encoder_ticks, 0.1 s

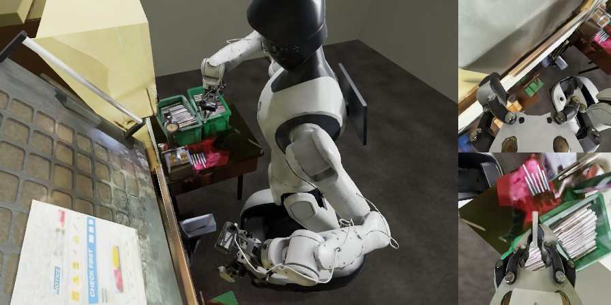R joints -130 9 125 -117 -27 -43 43, 355 -296 202, 16 33 -93, 98 -12 13, 9. L joints 123 -65 -163 -128 -2 -40 -80, 250 453 332, 74 -30 -60, -36 -93 2, 120. Camera 236 759 1080, 0 -68 -74, -100 0 0
573,2155,3467,717,1737,1555,2536,9,3453,1309,195,586,2030,1591,1139,120

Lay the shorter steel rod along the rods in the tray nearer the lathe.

539,2181,3491,777,1767,1570,2538,0,3453,1309,195,586,2030,1591,1139,120
